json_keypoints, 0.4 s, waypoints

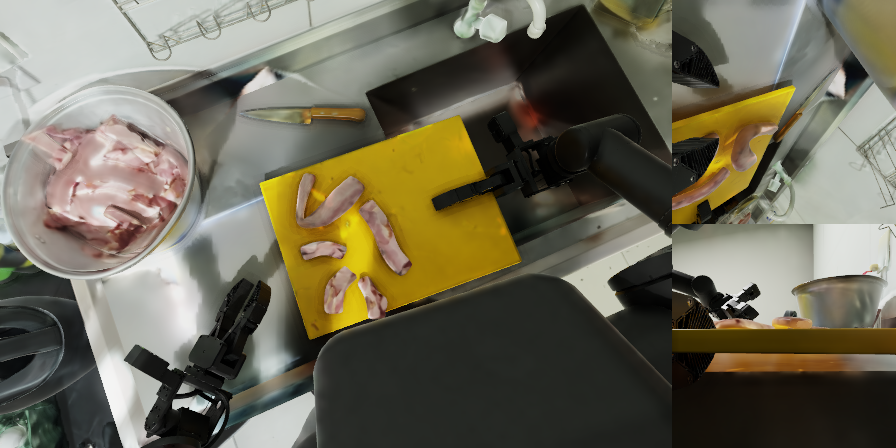R 225 -213 34, 6 100 -2, -1 -2 -100, 8. L 213 174 68, 65 -70 -30, -34 -62 70, 46. Camera 159 34 780, 14 -6 -99, -39 -92 0
{"right": {"points": [218.3, -333.0, 37.0, 225.2, -212.9, 48.3, 224.9, -213.5, 20.0]}, "left": {"points": [134.5, 257.4, 103.8, 201.6, 153.4, 91.1, 224.1, 194.3, 44.9]}}

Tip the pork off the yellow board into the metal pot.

{"right": {"points": [220.1, -331.9, 41.0, 228.5, -212.2, 50.9, 228.5, -212.2, 30.9]}, "left": {"points": [134.5, 257.4, 103.5, 202.0, 154.0, 90.4, 223.9, 194.0, 45.2]}}
